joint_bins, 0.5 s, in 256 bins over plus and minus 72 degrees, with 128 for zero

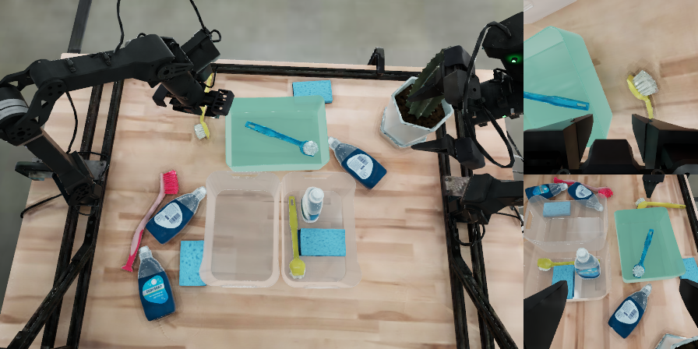R joints -25 67 97 -81 -17 -19, 59 -220 364, 0 68 -73, 100 -1 0, 79. L joints 38 97 69 -51 11 -37, 185 165 101, -2 -30 -95, 27 92 -30, 43. Camera -221 19 939, 30 1 -95, 5 -100 0

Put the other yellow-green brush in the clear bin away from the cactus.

128 128 128 128 128 128 254 135 134 133 119 117 116 136
